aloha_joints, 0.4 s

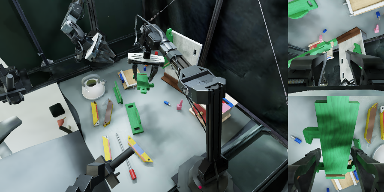R joints -8 22 -25 11 96 26, 13 -20 205, -21 -5 -98, -83 53 15, 51. L joints -36 -8 18 43 85 84, -54 134 248, 58 -37 -73, 58 81 4, 34. Camera -311 -529 794, 35 55 -76, 84 -55 -1
[-0.623, -0.148, 0.309, 0.751, 1.491, 1.473, 0.55, -0.136, 0.377, -0.432, 0.197, 1.679, 0.453, 0.82]

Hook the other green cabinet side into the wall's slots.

[-0.592, -0.022, 0.351, 0.966, 1.481, 1.624, 0.55, -0.135, 0.367, -0.427, 0.197, 1.675, 0.452, 0.16]
